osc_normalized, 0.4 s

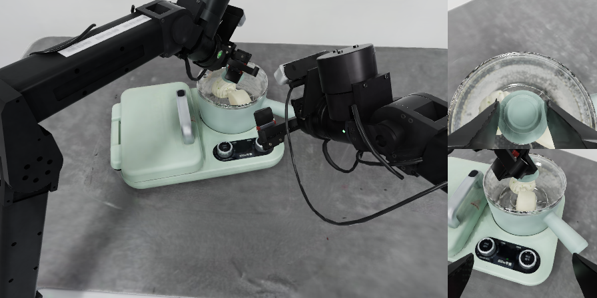R 342 -98 216, 66 41 -63, 52 -85 0, 86. L 496 -5 183, 57 -35 -74, -52 -85 1, 38. Camera -42 -23 616, 60 4 -80, 7 -100 0

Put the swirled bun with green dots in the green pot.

[0.000, 0.000, 0.000, 0.000, 0.000, 0.000, -0.99, -0.041, 0.028, 0.054, 0.002, 0.007, -0.010, -0.99]
